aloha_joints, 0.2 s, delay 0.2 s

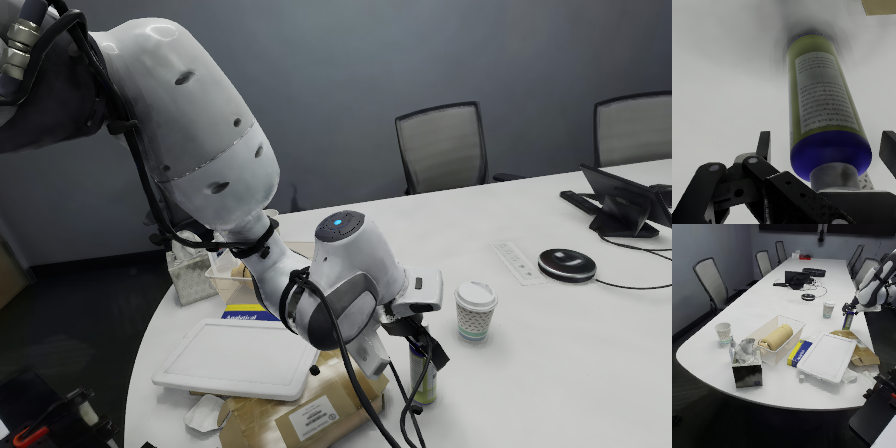R joints -33 49 -1 -110 -16 184 13, 598 -355 117, 35 -21 -91, 52 86 0, 80. Camera 130 -528 648, 72 52 -46, 53 -84 -11
[-0.569, 0.855, -0.020, -1.911, -0.280, 3.214, 0.224, 0.91]

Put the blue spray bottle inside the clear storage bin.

[-0.569, 0.855, -0.020, -1.911, -0.280, 3.214, 0.221, 0.46]
